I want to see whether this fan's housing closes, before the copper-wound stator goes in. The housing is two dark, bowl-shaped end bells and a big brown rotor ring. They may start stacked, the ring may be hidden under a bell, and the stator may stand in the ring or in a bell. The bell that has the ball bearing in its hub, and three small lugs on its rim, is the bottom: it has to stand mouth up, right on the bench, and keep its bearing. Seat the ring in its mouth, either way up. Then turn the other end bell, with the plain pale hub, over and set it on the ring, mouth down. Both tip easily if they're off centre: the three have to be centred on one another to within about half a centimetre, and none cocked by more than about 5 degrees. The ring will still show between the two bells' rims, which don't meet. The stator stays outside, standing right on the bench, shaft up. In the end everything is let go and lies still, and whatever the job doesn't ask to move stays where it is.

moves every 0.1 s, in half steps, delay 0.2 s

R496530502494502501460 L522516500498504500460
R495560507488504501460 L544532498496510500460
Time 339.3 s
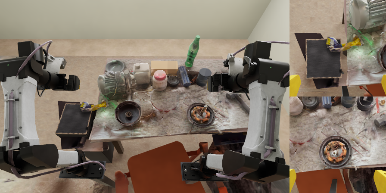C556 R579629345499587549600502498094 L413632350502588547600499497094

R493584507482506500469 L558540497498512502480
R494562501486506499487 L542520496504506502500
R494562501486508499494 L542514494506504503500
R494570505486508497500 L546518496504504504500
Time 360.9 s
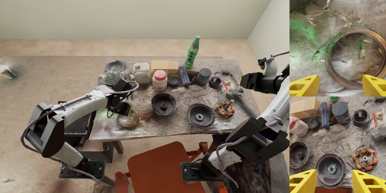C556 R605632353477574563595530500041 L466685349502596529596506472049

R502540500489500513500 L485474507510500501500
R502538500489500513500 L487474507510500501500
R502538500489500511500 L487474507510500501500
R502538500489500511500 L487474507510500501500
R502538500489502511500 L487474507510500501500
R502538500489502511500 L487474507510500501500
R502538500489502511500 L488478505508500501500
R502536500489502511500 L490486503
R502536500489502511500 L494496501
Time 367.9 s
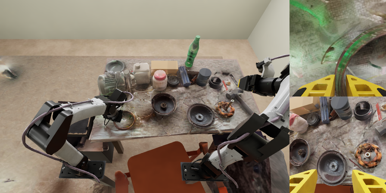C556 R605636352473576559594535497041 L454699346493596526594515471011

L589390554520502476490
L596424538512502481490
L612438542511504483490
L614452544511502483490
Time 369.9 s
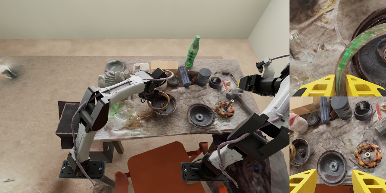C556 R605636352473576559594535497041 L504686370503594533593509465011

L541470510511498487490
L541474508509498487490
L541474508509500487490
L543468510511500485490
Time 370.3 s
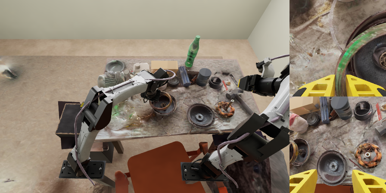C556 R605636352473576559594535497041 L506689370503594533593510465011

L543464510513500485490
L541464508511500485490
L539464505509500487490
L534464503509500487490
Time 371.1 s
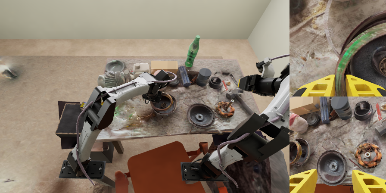C556 R605636352473576559594535497041 L508691371503594534593509465011

L533456505509500487490
L533456505509500487490
L533454505509500487490
L533454505509500487490
L530458503509500487490
L526462504509500489490
L524462504507498489490
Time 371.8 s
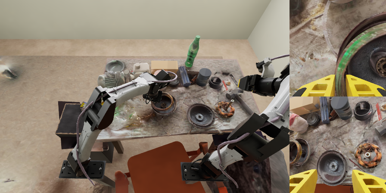C556 R605636352473576559594535497041 L509691371504594534593508465011

L523462506507498489490
L523462506507498489490
L523462506507500489490
L523462506507500489490
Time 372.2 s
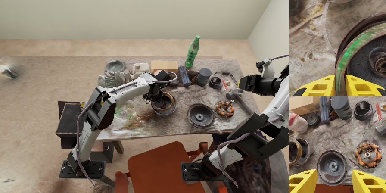C556 R605636352473576559594535497041 L509691371504594534593508465011

L523462506507500489490
L523462506507500489490
L523462506507500489490
L520466504507500491490
L514474501505500493490
L508480499504498496490
L504482502504498496490
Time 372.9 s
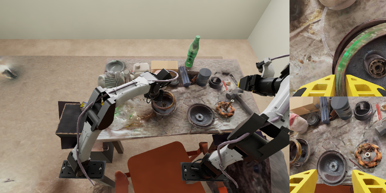C556 R605636352473576559594535497041 L511688372507593536593507465011

L504482504504498496490
L504482504
L504496504500500498490
L502506504498500500490
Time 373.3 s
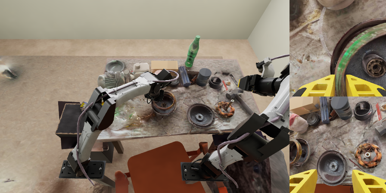C556 R605636352473576559594535497041 L512688372507593536594506465011

L502514504496500502490
L500526500495500507490
L498528498493500507490
L496526498493500507490
L498520498494500505490
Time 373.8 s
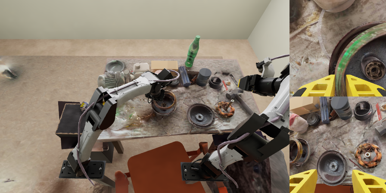C556 R605636352473576559594535497041 L512690372506593535594507465011

L498518498
L496520498496500502490
L496518498
L496518496
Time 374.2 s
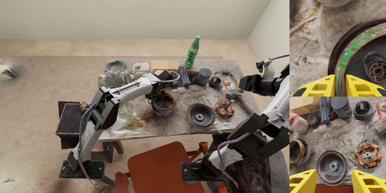C556 R605636352473576559594535497041 L512692372504594534593508465011

L496518498
L496516498
L496516496
L496516498
L496516498
L496516498
L496516496
L496516498
L496514496
L496512498
L496512498
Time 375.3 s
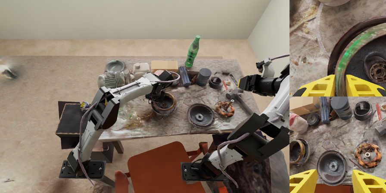C556 R605636352473576559594535497041 L512692372504594534593508465011

L498512498
L496512498
L496512498
L496510498
L496510498
L498510498
L498510498
L496510498
L498510498
L498510498
L496510498
L496510498
L496514496496500502490
L496520496
L496520496
L496518496
L496514496
L496514496
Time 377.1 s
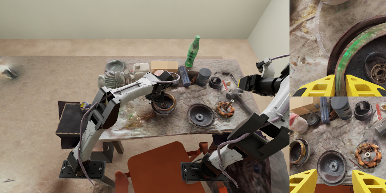C556 R605636352473576559594535497041 L512693372504594533593509465011

L496514496
L496514496
L496514496
L496512496
L496510496
L496508496
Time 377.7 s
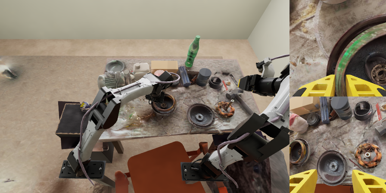C556 R605636352473576559594535497041 L512694372503594533593509465011

L496508496
L496508496
L496508496
L496508496
L496508496
L496508496
L496506496
L496506496
L496504498
L498504498
L498504498
L498504498
L498504498
L498504498
L498504498
L498504498
L498504498
L498504498
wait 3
L500500500498500500514
L500502500498500500512
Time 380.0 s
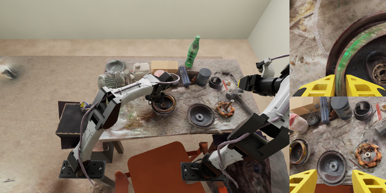C556 R605636352473576559594535497041 L512695371503595532593509465011

L500480500500500502509
L500460500
L504428498502500500500
L508406495
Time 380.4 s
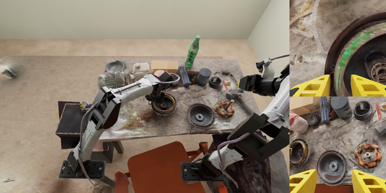C556 R605636352473576559594535497041 L512693371503595531593508465023

L519426482503492484500
L534454473503484470500
L538484451499480462500
L537490437495478460500
